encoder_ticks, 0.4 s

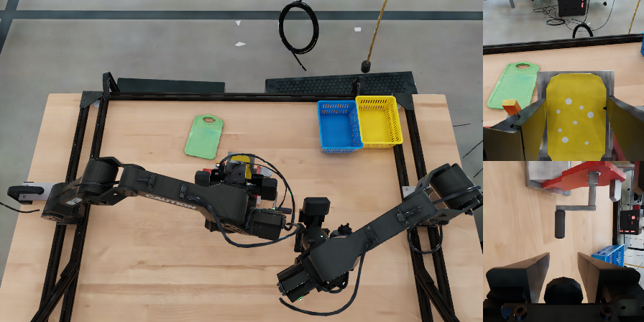R joints 28 111 77 -70 44 -146, -37 -130 111, 71 18 -68, 70 -8 71, 35. L joints -9 129 111 -76 -60 -95, 73 16 163, 86 -9 -51, -11 -99 0, 46. Camera -297 2 1028, 41 1 -91, 1 -100 -1
2369,3310,2930,1248,2553,384,35,1944,3514,3309,1182,1368,966,46

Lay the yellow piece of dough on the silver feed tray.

2369,3310,2930,1248,2553,384,36,1948,3513,3308,1187,1370,973,44
